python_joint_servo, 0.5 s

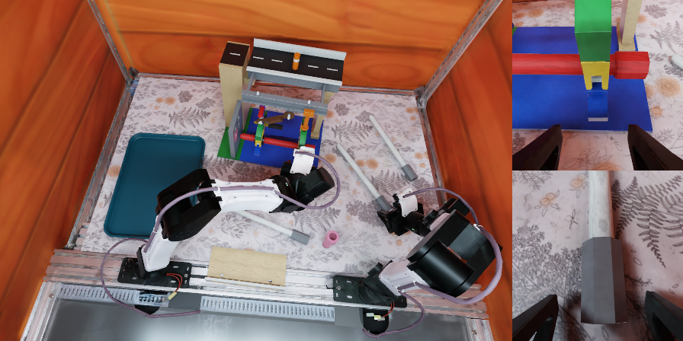R joints -42 85 29 -20 -43 -69, 250 -386 18, 59 37 -71, 52 -85 -1, 63. L joints -64 117 80 -12 -48 -39, 335 -86 110, 85 -8 -52, -10 -99 -2, 49. Camera -135 19 940, 47 2 -88, 8 -100 2
right.servo_j([-0.733, 1.478, 0.505, -0.342, -0.747, -1.208])
right.gripper.move(0.063)
left.servo_j([-1.117, 2.041, 1.392, -0.207, -0.830, -0.681])
left.gripper.move(0.049)

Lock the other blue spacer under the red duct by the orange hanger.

right.servo_j([-0.732, 1.482, 0.505, -0.341, -0.747, -1.208])
right.gripper.move(0.000)
left.gripper.move(0.050)
